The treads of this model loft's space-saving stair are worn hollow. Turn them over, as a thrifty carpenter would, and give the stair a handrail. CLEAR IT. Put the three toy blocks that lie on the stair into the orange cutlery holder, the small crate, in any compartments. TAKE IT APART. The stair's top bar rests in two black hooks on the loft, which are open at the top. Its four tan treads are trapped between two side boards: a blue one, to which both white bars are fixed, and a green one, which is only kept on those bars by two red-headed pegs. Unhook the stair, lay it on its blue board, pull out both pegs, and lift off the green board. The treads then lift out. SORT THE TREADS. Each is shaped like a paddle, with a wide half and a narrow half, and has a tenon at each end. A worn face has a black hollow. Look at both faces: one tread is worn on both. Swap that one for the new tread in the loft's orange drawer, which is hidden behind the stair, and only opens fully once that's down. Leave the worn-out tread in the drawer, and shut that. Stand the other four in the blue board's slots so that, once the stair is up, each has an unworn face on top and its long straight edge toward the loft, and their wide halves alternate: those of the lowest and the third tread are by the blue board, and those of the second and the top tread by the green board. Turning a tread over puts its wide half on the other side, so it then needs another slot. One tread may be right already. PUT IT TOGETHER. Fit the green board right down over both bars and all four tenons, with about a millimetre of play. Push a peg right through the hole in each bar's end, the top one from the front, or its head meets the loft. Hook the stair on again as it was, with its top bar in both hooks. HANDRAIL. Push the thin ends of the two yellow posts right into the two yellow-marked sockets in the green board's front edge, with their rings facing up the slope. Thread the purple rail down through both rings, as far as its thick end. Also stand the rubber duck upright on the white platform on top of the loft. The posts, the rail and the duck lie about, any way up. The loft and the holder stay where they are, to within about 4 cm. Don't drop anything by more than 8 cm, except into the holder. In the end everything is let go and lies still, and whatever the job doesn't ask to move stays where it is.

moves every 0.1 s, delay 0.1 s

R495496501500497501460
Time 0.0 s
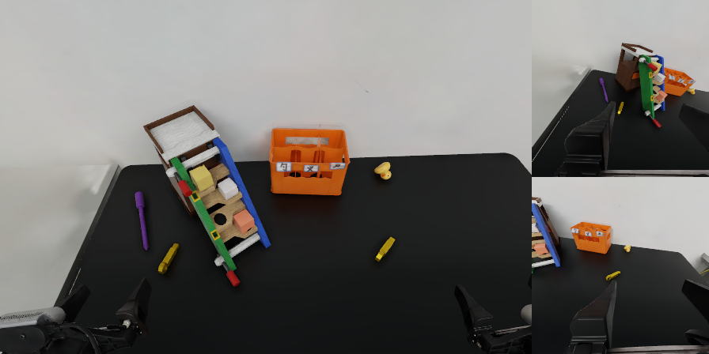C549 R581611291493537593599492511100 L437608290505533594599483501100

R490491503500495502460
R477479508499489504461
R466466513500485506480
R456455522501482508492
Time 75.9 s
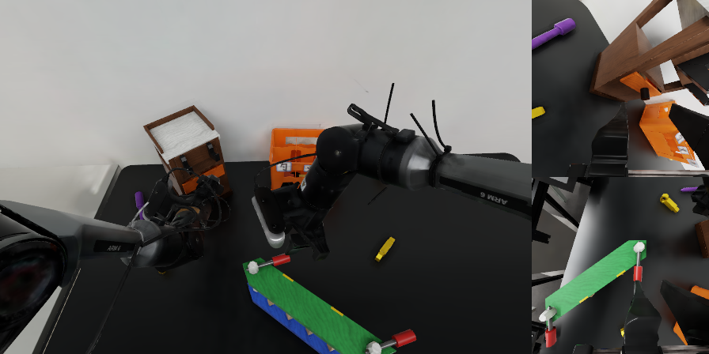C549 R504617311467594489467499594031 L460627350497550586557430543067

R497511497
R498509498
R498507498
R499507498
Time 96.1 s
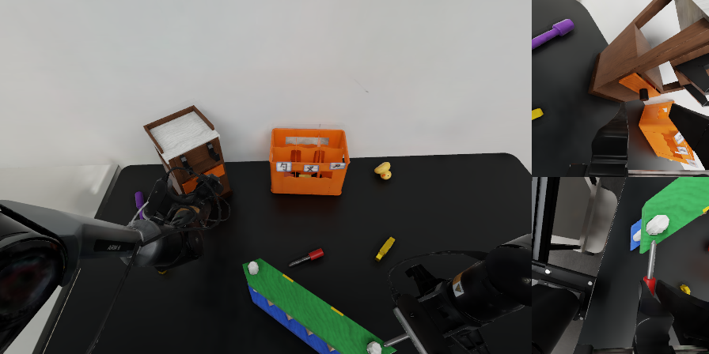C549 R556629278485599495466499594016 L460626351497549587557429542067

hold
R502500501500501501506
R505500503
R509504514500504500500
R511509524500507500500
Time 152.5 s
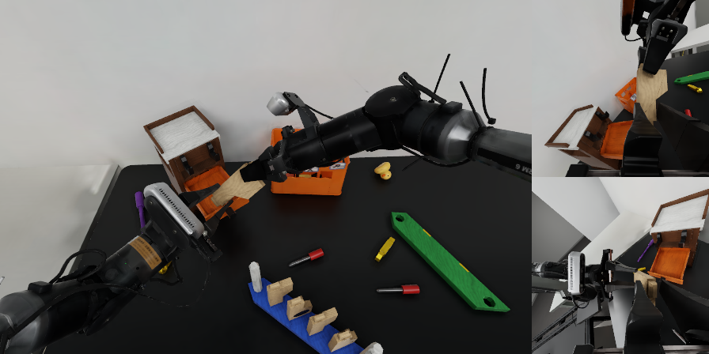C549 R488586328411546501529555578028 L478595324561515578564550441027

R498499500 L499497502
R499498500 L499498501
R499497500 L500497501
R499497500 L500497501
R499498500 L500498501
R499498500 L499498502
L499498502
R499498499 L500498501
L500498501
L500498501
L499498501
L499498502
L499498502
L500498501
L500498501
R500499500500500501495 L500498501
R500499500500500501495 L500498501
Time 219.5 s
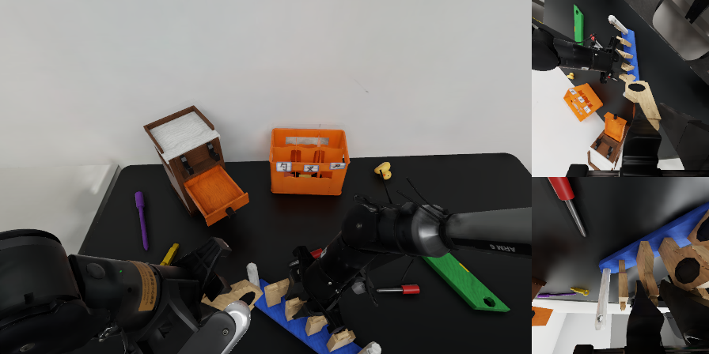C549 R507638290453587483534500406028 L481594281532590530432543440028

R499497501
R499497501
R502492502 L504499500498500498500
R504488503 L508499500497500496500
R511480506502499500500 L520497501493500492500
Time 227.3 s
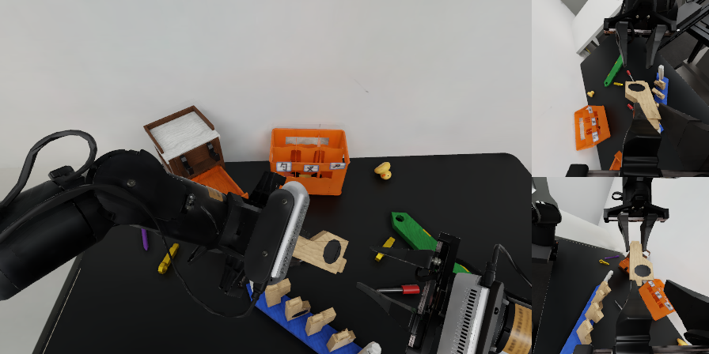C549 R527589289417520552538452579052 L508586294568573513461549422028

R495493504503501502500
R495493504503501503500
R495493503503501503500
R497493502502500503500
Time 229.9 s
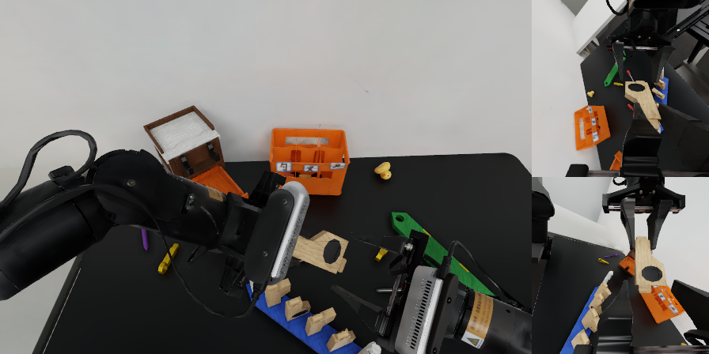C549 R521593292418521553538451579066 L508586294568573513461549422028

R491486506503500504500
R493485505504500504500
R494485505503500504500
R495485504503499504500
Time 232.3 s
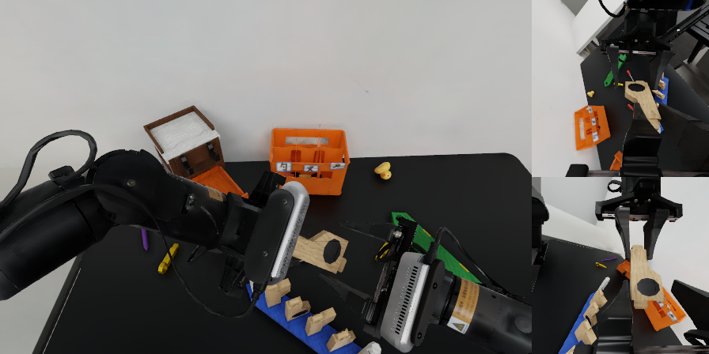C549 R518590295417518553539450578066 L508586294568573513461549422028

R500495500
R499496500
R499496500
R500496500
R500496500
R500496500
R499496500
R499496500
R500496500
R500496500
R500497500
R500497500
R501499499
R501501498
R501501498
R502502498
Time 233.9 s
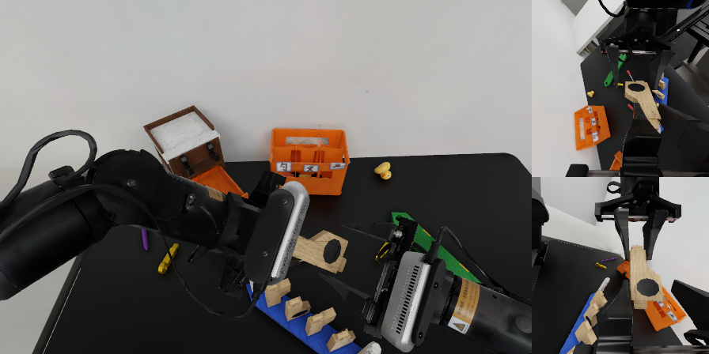C549 R518589295417518553539451578066 L508586294568573513461549422028

R502503498
R502503498
R501502499
R501502499
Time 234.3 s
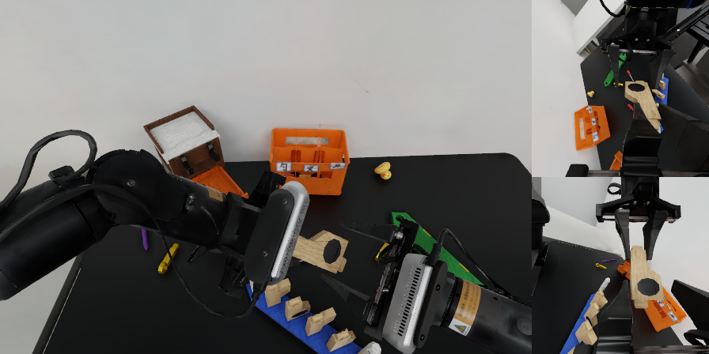C549 R518589295417517553539451578066 L508586294568573513461549422028

R501502499
R501502499
R501502499
R501502499
R501502499
R501502499
R501502499
R501502499
R501502500
R501502499
R501503499
R502505499
R502505500
R502505500
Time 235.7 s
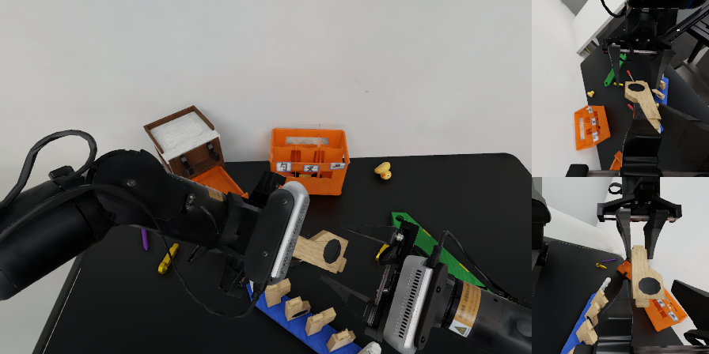C549 R518590294417517553539451578066 L508586294568573513461549422028

R502504500
R502503500
R502503501
R502502501
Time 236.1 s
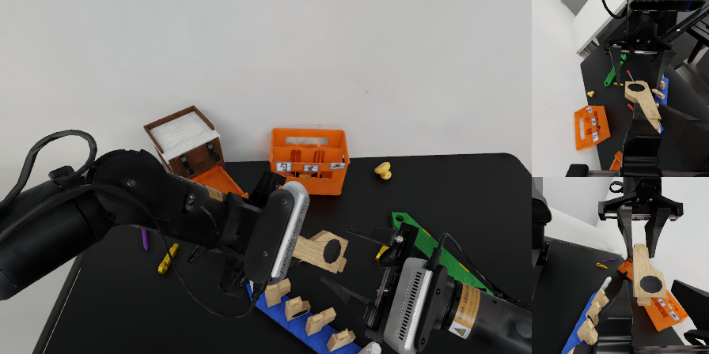C549 R518591294417517553539451578066 L508586294568573513461549422028

R502502501
R501502500
R501502500
R501502500
R501502500
R501502500
R501502500
R501502500
R501502500
R501502500
R501502500500500500495
R501502499500500500495
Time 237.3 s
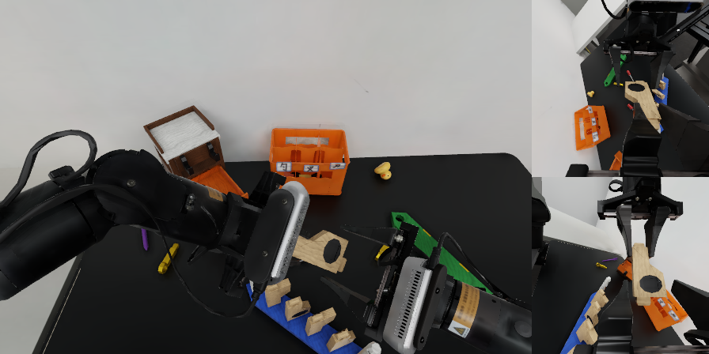C549 R518591294417517553539451578065 L508586294568573513461549422028

R501502500500500500490
R502502500500500500490
R501501500500500500490
R501502500500500499490
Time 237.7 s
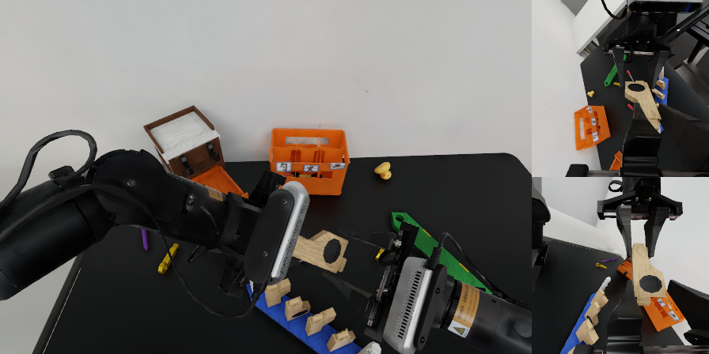C549 R518591294417516553540451578052 L508586294568573513461549422028

R501502500499500499490
R501502499499500499490
R501502499499500500495
R501502500499500499495
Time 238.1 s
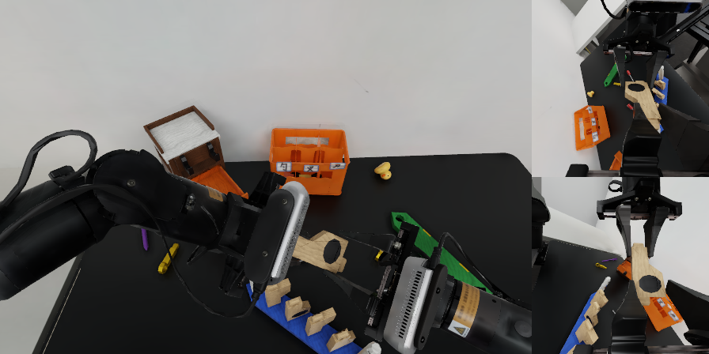C549 R518591295417516553540451577048 L508586294568573513461549422028

R501502499499500499495
R501502499499500500505
R501502499
R501502500
R501502499
R501502499
R501502500
R501502499
R501502499
R501502499
R501502500
R501502499
R501502499
R501502499 L500499500500500500516
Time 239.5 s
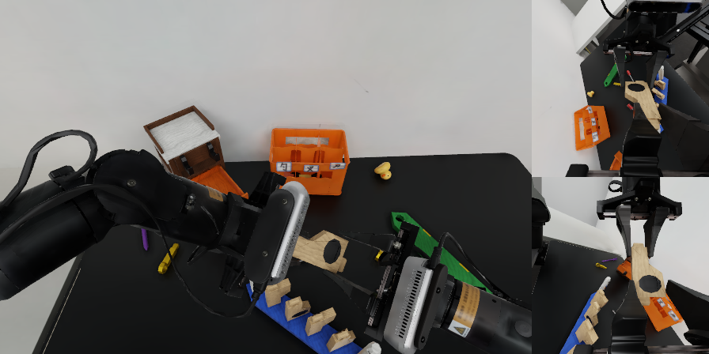C549 R518591295417516553540451578048 L508586294568573513461549422028

R501502499 L500499500500500500516
R501502500 L500500500500500500510
hold
hold
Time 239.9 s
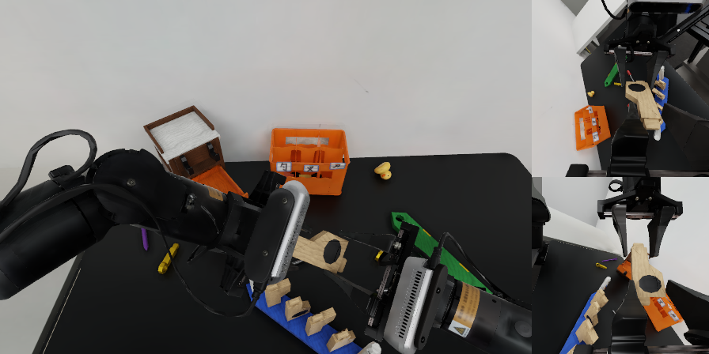C549 R518591294417516553539451578048 L508585294568573513462550422043

hold
L495496499
R501501501 L490491498
R499498509500503499500 L480484492499498500500
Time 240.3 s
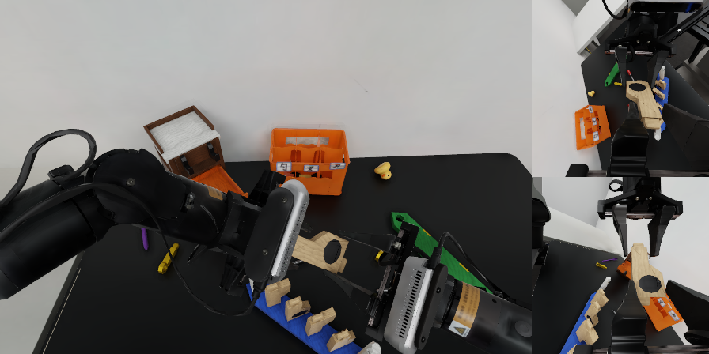C549 R519591295417517553539451578048 L507585295568572513462550422043

R496494518501506499500 L471479484499497499500
R495493519502506499500 L472481483499497500500
R493488529501509499500 L470490479499494500500
R490486535501511498500 L468498476499492500500
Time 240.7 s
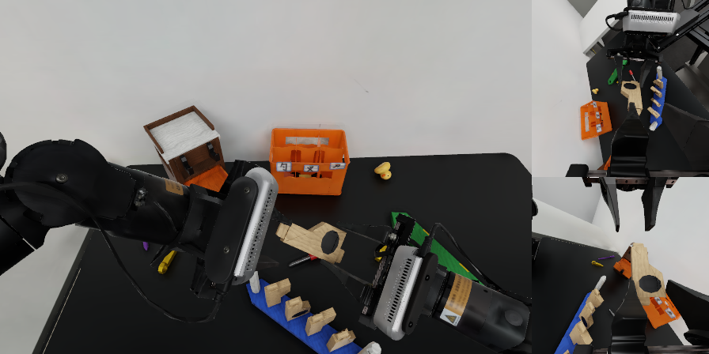C549 R518591299420518557543450575048 L500577292569570517467552421043

R488485541500513498500 L465501474499490500500
R485487542499513497500 L470503477498491500500
R483490542497512497500 L477505481498493501500
R482492538496511497500 L482507485498494501500
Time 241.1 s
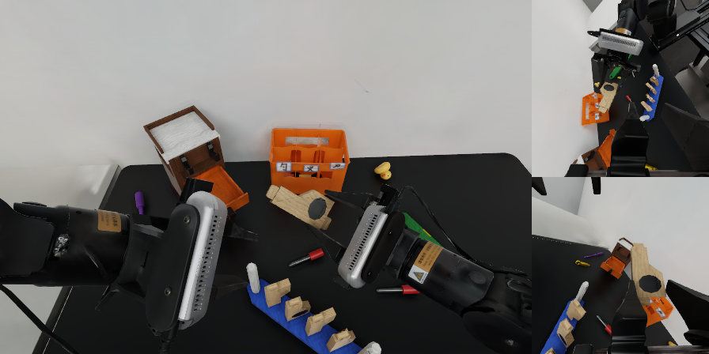C549 R514588312429520567551449569048 L491575285569568525476554419043

R485494527496508498500 L488507490498496501500
R487496518497505498500 L492507494498498502500
R490497510497503499500 L495507496498499502500
R490497506 L496507497498500502500
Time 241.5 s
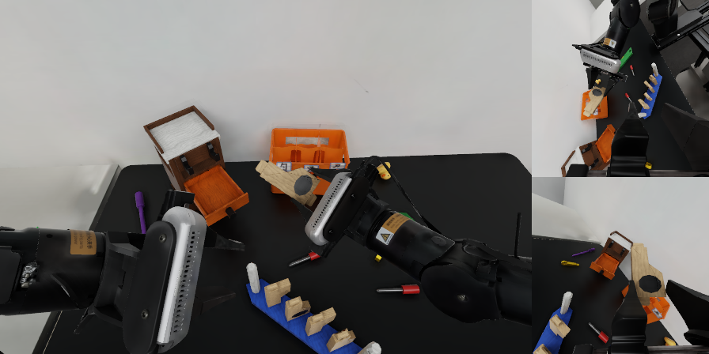C549 R510587321436525573556450566048 L488576283568568528480554418043

R492496503 L497506497
R493496502 L497506497
R494495501 L497506496
R494495501499500500500 L497506496
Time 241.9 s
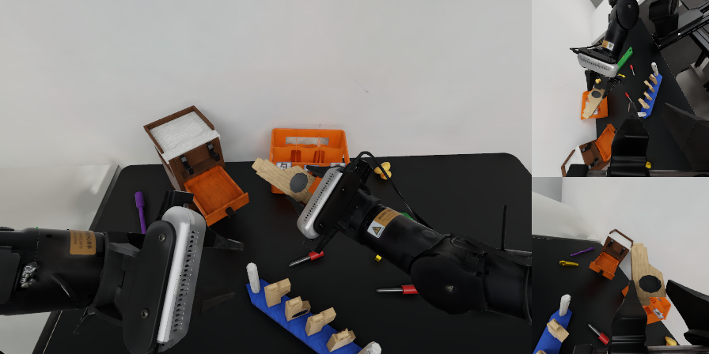C549 R509588323437527573556451567048 L488576283568568528480554418043

R494495501 L497506496
R494495501 L497506496
R494495502 L498506496
R492495502499500501500 L498506496
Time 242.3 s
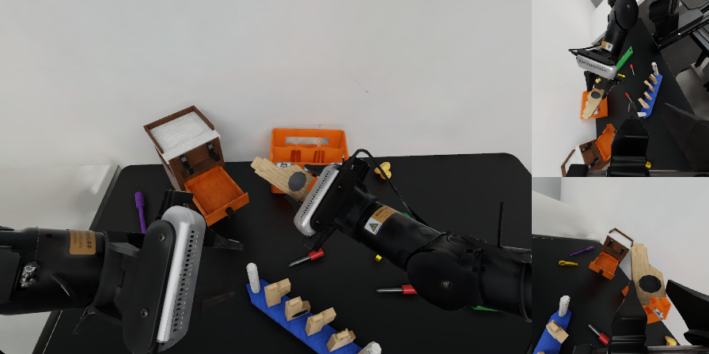C549 R508588323438528573556451567048 L488576283568568528480554418043

R492495503 L498506496
R491495504499501500500 L497506496
R490496506498501500500 L497506496
R488496507498501500500 L498506496
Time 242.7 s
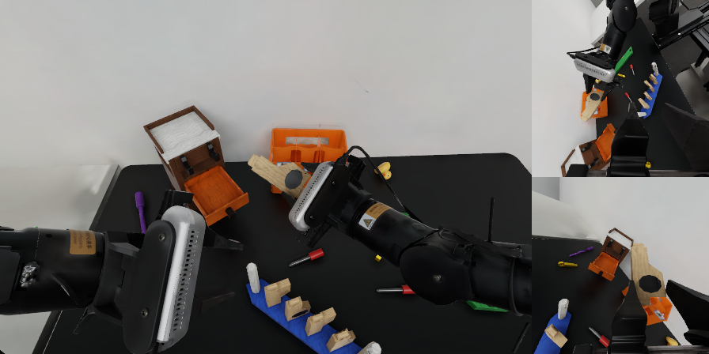C549 R507588325439529574557452566048 L488576283568568528480554418043

R477498511494501500500 L498506496
R466500514492501500500 L498506496
R464501513491501500500 L497506496
R461501508491499501500 L497506496
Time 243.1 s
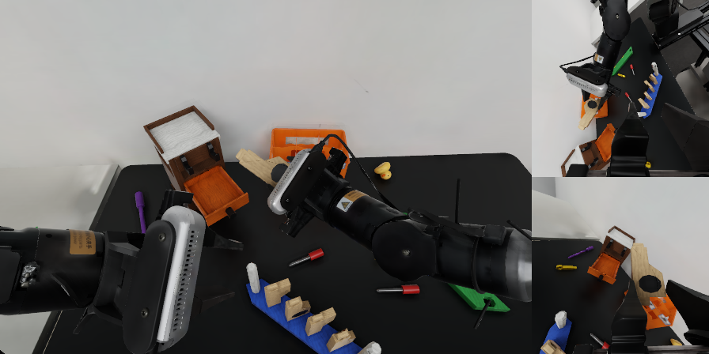C549 R500589329441534573559455568048 L488576283568568528480554418043

R457500504490496503500 L498506496
R455499502491494504500 L498506496
R452496497490492506500 L498506496
R451493494490490507500 L497506496
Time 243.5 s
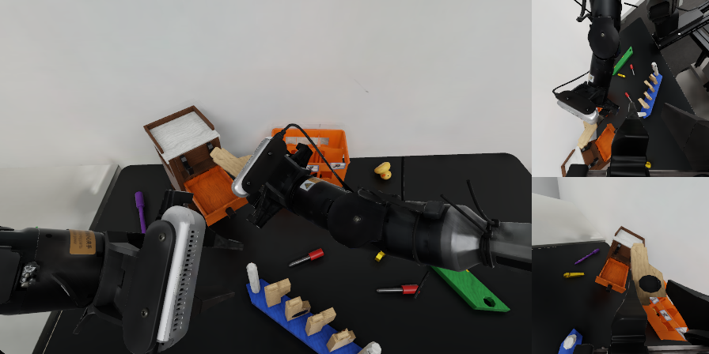C549 R488591333439540568558464573048 L488576283568568528480554418043

R452491491491489507500 L497506496
R452490488491487508500 L497506496
R451489486490485508500 L498506496
R456489486490486508500 L498506496
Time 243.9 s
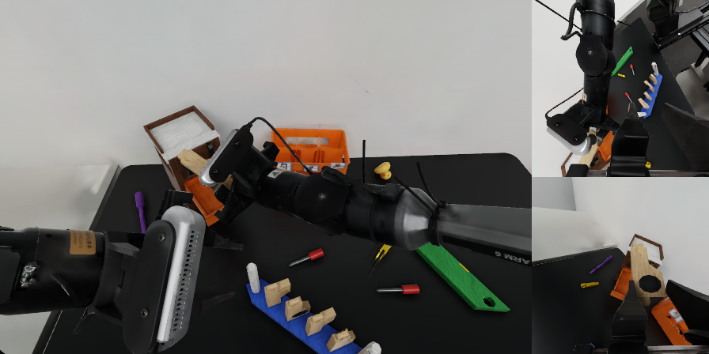C549 R474590332430542558553476581048 L488576283568568528480554418043

R456490484489485507500 L498506496
R455491482488484506500 L498506496
R464491483490487505500 L497506496
R467497483488487502500 L498505496
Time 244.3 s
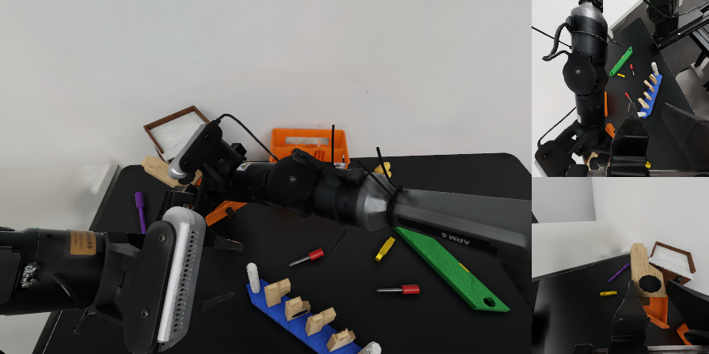C549 R460590328420543542542490590048 L488576283568568528480554418043

R468501483487487499500 L498504497
R473510487484490495500 L498504497
R481517491483493491500 L498504497
R492523499484500487500 L498504497
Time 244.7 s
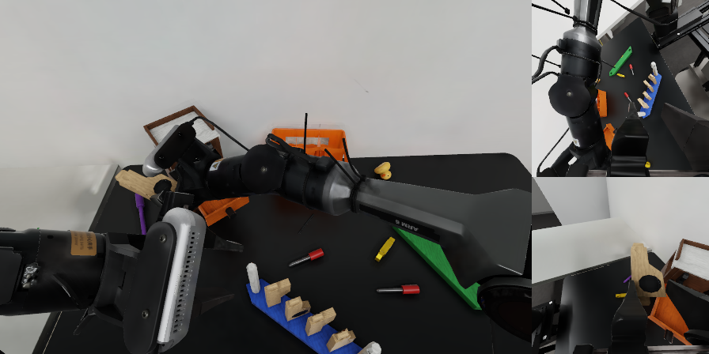C549 R451594325418551525532504595048 L488576283568568528480553418043

R500526505485504484500 L498504497
R509525513487510484500 L498504497
R514523517490513483500 L498504497
R518519522492516485500 L498504498
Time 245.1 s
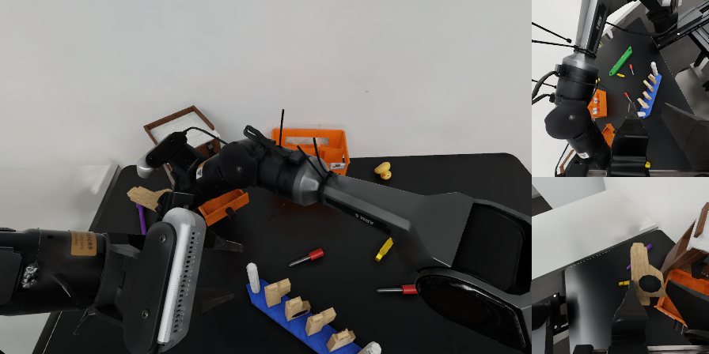C549 R451604327430568520539513591048 L488576283568568528480553418043

R521516525494518486500 L498504498
R523512527497520487500 L498504497
R525509527498521488500 L498504497
R518502519499515492500 L498504498
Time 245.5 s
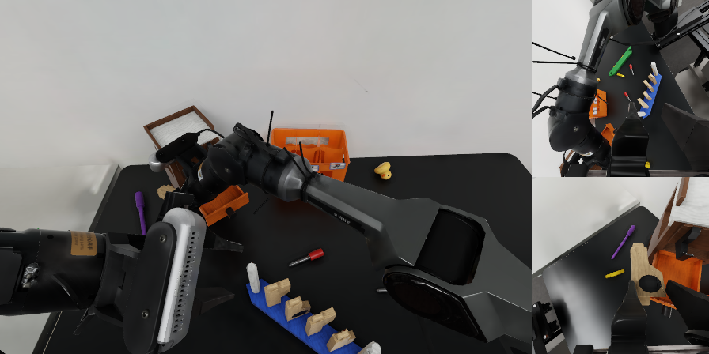C549 R457612335447580528558511580048 L488576283568568528480553418043

R516499516500513494500 L497504498
R516498516501512495500 L498504497
R516497516502513496500 L498504497
R512496512502510497500 L498503497
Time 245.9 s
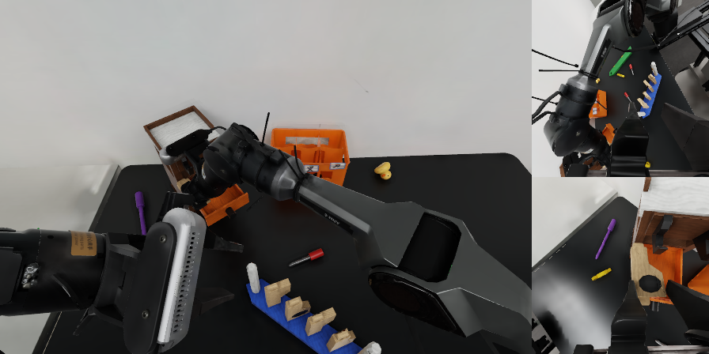C549 R462615341459584535571506570048 L488576283568568528480553418043

R510496510502508498500 L498503498
R508497508501506498500 L498504497
R507497507501506498500 L498503497
R507497507501505498500 L498503497
